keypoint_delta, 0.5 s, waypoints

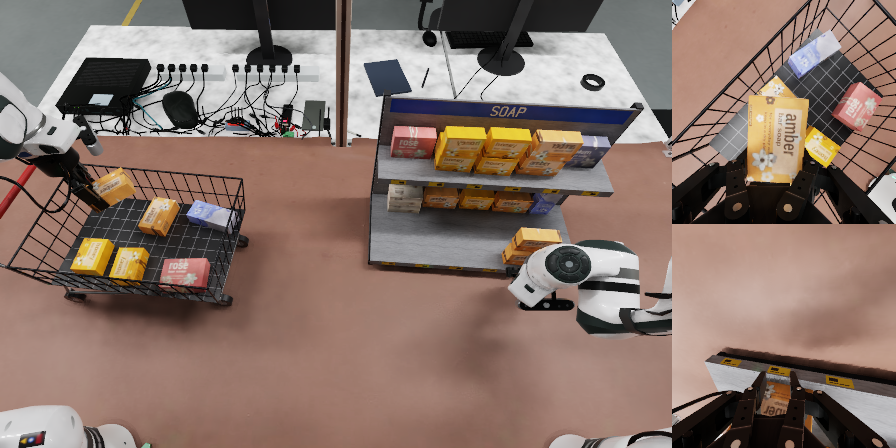R 517 937 440, 25 90 36, -97 24 7, 35. L -552 724 534, 16 99 -1, 57 -10 -81, 63. Camera 1011, 0 84 54, 100 0 0

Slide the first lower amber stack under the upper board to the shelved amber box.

R505504541506497502497499503 L553488486496499535536496464
